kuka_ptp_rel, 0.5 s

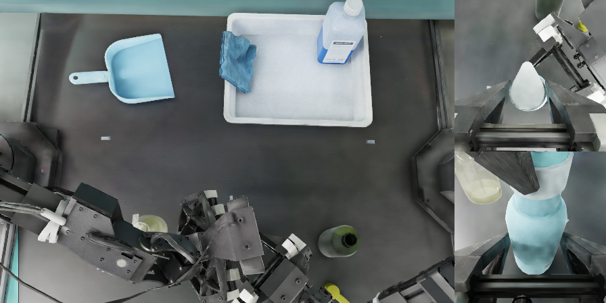R joints 41 30 17 102 -67 -46, -136 -14 70, 61 68 -41, 75 -66 0, 53. L joints -24 10 11 33 44 -57, -129 -11 158, 15 -59 -80, -97 -25 0, 37. Camera -160 5 803, 26 1 -97, 2 -100 -1

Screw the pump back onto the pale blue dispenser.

R: PTP_REL {A1 -0.03, A2 -0.03, A3 -0.08, A4 0.12, A5 0.00, A6 -0.03}
R: GRIP(39.0)
L: PTP_REL {A1 -0.06, A2 0.05, A3 0.13, A4 0.16, A5 -0.18, A6 -0.63}
L: GRIP(23.6)
